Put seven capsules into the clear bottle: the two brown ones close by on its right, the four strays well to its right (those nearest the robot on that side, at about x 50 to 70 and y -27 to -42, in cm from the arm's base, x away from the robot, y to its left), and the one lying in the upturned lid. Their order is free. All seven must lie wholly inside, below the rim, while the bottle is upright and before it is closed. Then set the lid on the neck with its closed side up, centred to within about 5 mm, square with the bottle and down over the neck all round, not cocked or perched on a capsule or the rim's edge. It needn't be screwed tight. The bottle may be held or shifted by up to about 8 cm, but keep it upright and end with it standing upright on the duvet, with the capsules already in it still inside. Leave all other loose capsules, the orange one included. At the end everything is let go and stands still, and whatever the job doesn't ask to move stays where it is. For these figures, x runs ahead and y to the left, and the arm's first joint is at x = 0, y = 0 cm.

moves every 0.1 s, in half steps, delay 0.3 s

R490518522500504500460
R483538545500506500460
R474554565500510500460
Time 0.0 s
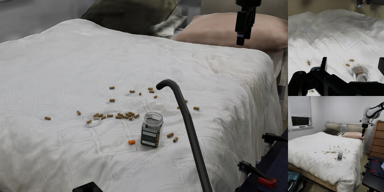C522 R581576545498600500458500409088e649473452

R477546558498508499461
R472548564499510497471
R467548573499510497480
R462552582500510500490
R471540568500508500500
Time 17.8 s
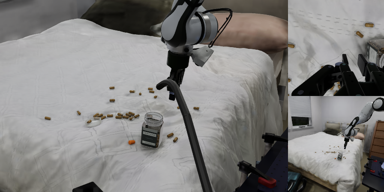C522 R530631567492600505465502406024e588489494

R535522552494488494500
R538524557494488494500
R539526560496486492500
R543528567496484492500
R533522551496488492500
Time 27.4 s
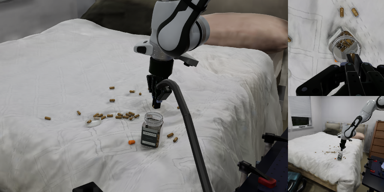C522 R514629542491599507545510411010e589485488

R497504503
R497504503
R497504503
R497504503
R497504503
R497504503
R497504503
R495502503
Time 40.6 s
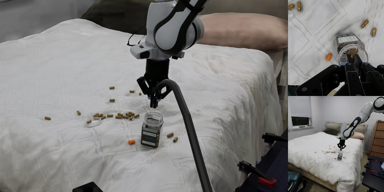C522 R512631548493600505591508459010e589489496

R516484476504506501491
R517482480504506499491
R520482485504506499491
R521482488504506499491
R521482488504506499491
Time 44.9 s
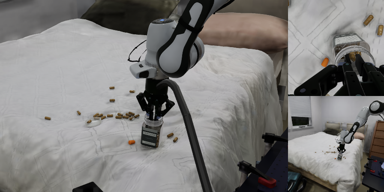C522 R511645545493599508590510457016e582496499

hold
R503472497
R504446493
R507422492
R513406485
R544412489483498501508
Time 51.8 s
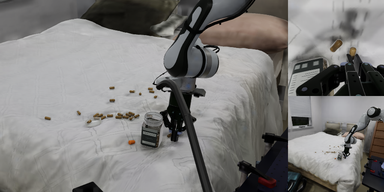C522 R530662547487596476588500453009e592505516

R529350508520518492491
R510378484518518491491
R490404467518518491491
R466438451516518491491
R457462446513516492491
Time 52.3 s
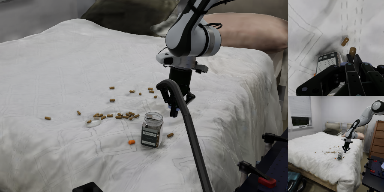C522 R529641556487599490583506444009e594493506

R457476452513514494491
R476486471510510495491
R485486482509510497491
R486486491509508499491
R485484493509508499491
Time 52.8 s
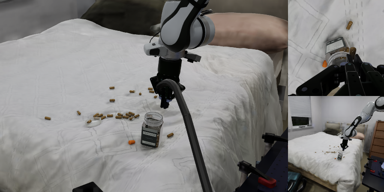C522 R520632548491600500578507437009e592487495

R484484492509508499491
R484484492507506498491
R484484492506506500491
R485486495506504500491
R487486496506504500491
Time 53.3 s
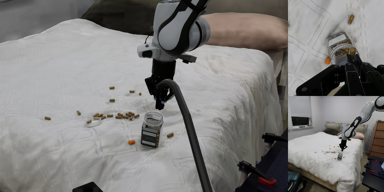C522 R516631546492600504575508434009e589487492

R489488496506504500491
R492490497
R496490501
R499492504
R501492504
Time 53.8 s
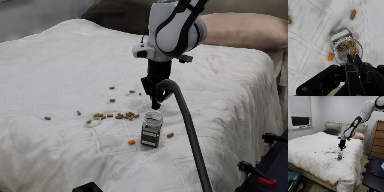C522 R513630544493600506574509433009e588487490

R503492505
R501492503
R501492503
R500492500
R503494499
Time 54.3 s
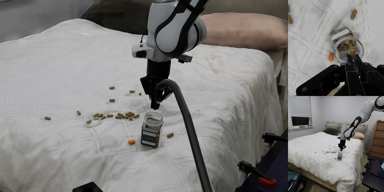C522 R513630544493599507573510433009e588487490

R503494499
R503496497
R505498497
R506500496
R506502496
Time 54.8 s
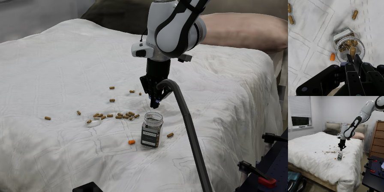C522 R512629544493599508573511433009e588487490

R506502496
R505500497
hold
hold
hold
hold
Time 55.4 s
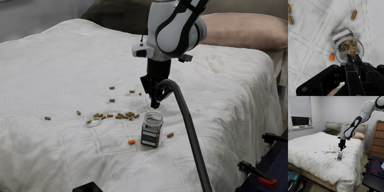C522 R513629544493599508573511432009e588487490

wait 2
R497522501
R497544501
R494564504
R491580508
R488588511
R485588514
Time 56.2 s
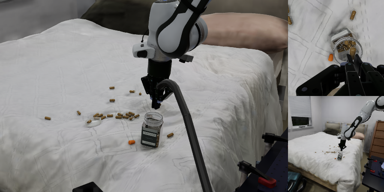C522 R513630544493599508573511433009e588487490

R480566515502502501514
R478546516502502501507
R478528514502500501507
R481518513
R481514513
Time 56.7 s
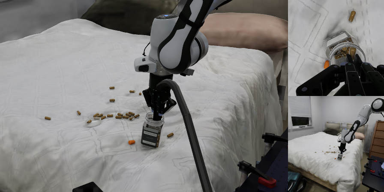C522 R515642543493599508573510432013e583492493

R484514511
R486514510
R489514507
R494510504
R497504501
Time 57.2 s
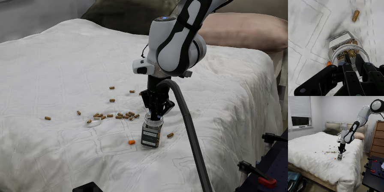C522 R513643544493599508573511433016e581494494

hold
R503470497
R506444496
R510418491
R515400486
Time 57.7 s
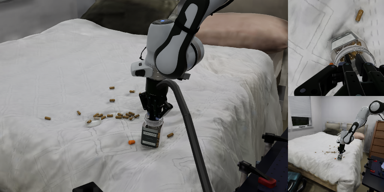C522 R512645545493599509573511433016e580495495

R543404498489510501508
R568414510482520502508
R573438510480520502506
R585470518478520503500
R585494516475522504500
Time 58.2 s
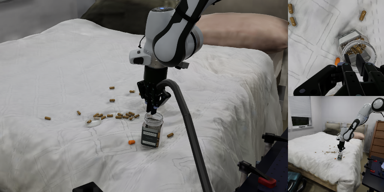C522 R510634548491599509571513431021e584491493

R573506508475518504500
R567526508477516505500
R559542507477516507500
R539538496481510506500
R521556488484504505500
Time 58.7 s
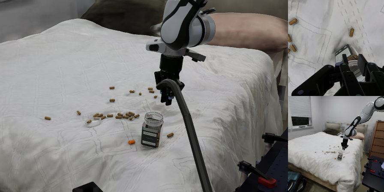C522 R523631556490599501558507418024e592488496

R502560482488500504500
R487562481492498506500
R480558485494498506500
R480552489496496507500
R484540492496496505500
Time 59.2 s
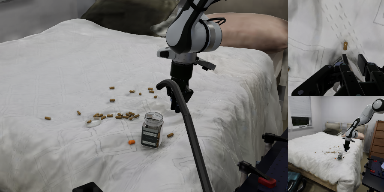C522 R531640558489599494551500414024e592491502

R485532493496496505500
R487524494498496506500
R487518494498496506500
R488516492498496506500
R488516492496496505500
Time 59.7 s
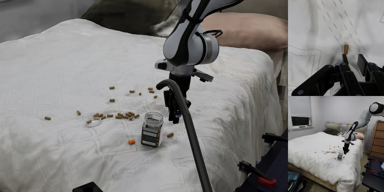C522 R529650556489599493551500414024e589497506

R488516492496496505500
R488512492496496505500
R490506492498496506500
R492500493498496506500
R492498493498496506500
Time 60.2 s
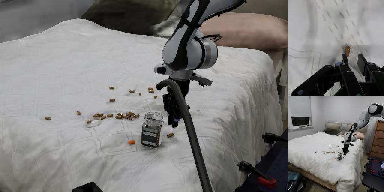C522 R529653556489599493551500414024e587499508

R492496491496496505500
R494496492496496505500
R496496492497496503500
R499496496
hold
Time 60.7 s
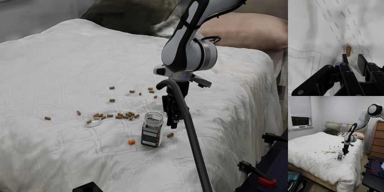C522 R528654556488599493551500414024e587500508

hold
hold
hold
hold
hold
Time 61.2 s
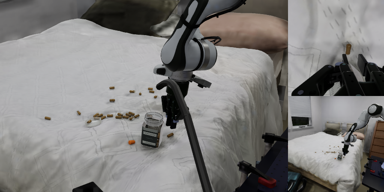C522 R527654555487599492552500415024e587500509

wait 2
R500516500500508500500
R499532502500516500500
R497540501500514500500
R495546503502512501500
R491546508504510501500
R487546508504508501500
R484544509504508501500
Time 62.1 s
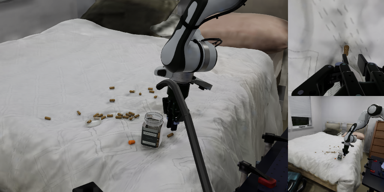C522 R528656554487599491550498413024e587501509

R484542509504506501500
R484542509504506501500
R485542508504506501500
R487532508504506501500
R489520509504506501500
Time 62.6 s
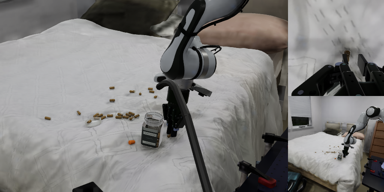C522 R528662554487599490549498413024e585505512

R490516509504506501500
R492512510504506501500
R492512510504506501476
R492514510504506501476
R492512510504506501479
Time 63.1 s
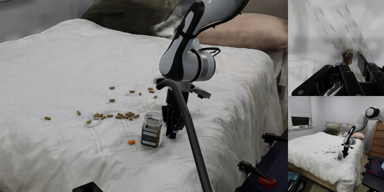C522 R527663554487599490549498413024e584507512

R493512508504506501489
R493510508504506499491
R496510507504504499491
R504462508505516497491
R511414512508528496491
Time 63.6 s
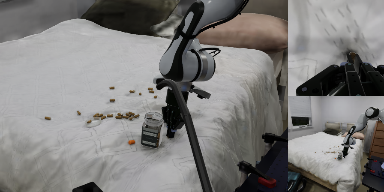C522 R527663554486599491547499412010e584506512

R519368513508538494491
R529332508508544494491
R531358489504532495491
R525370468502534494491
R519384456501538492491
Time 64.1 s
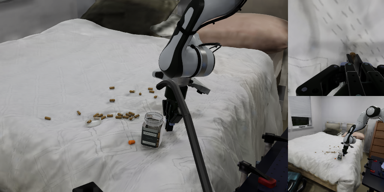C522 R525656559485599497534502406010e584503509

R495412439501540492491
R477432431501538490491
R471452429501532492491
R479468438501526492491
R489476452501522492491
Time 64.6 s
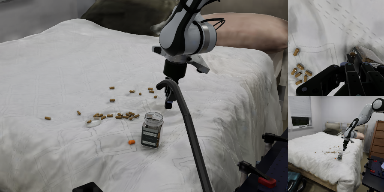C522 R523635558487599504510505401010e587490495

R499480464501518492491
R503480472503514492491
R506480477500510494491
R505480479500508494491
R507480479500508494491
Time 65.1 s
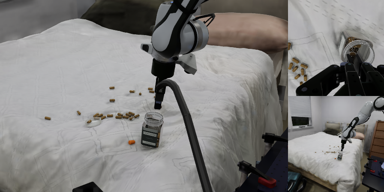C522 R515632548489599507494506400010e584488488

R506480481500508494491
R504480480500508494491
R506480483500506494491
R508480488500502494491
R513480492
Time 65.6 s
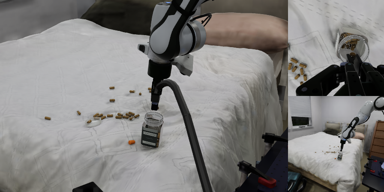C522 R512632546490599508488507401010e583488485

R516482495
R516482497
R516482495
R512482496
R508486494
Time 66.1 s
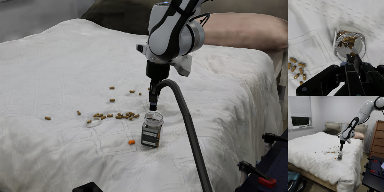C522 R511631544491599509487507401010e582488484

R506492496
R506500496
R506504496
R506506496
R503504499
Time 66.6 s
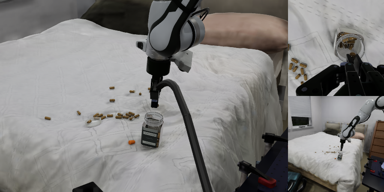C522 R512629544493599508487507401010e584487483

hold
hold
hold
hold
hold
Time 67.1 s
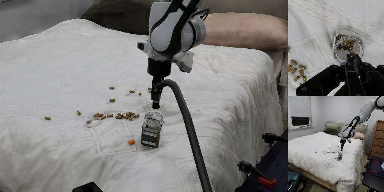C522 R513629543493599508487507401010e584487483

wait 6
R500522500
R498544499
R496564501
R493580502
R490586505
R487588508
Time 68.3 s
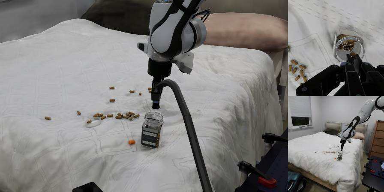C522 R513631544493599509487508401010e583487483

R484566511498502499514
R479544512497500501507
R477526511499500502507
R478516508
R483512507
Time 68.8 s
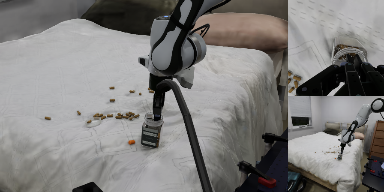C522 R515642543494599510487509401014e578493486

R484514505
R486514504
R492512504
R497508503
R501504504
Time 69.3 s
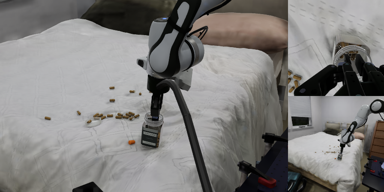C522 R513643544493599510486509401016e576494487

hold
R503470497
R504444493
R508420488
R514400484
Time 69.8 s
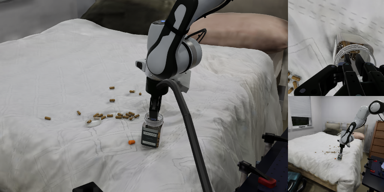C522 R512645545493599509487508401016e575496488

R497404495503512503500
R478414508510522508500
R478438508510526508500
R464458513513530511540
R447468526516536514540
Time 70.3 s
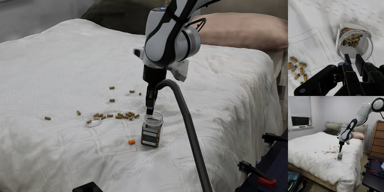C522 R508634547489599511485509402016e578491485

R453478526515530511540
R444492536517532512540
R435504544521536513540
R440510541519532513532
R430516544521532513523
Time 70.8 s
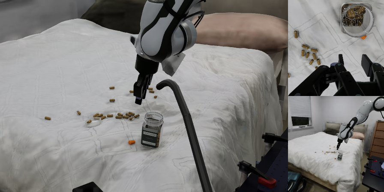C522 R499626550483597520467513406041e578491481

R423516548520534515514
R432512545519532513505
R425512547520534515500
R420510549521536518500
R428508545518532516500
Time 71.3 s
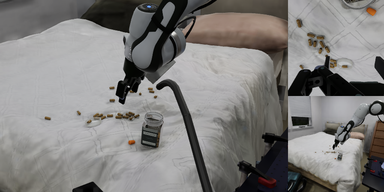C522 R488628557480592532449518416078e569498477

R421510547520534517500
R417510552521536520500
R427506547520532517500
R424520544523534518500
R424534544525538521500
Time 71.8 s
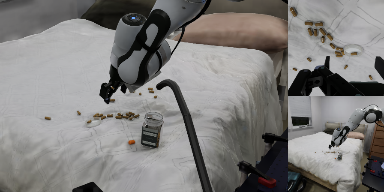C522 R476630564479587544432520429078e558511471

R440528535520532515500
R442538529520530515500
R447538526520530515500
R451534528520530515500
R459520522515522511500
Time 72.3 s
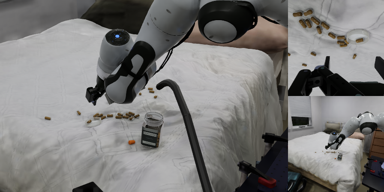C522 R465636570480579557418518446078e550529465

R463516517513520511500
R465508516513518511500
R469502517511518510500
R470498513512516508500e500548500
R473498510510516508500
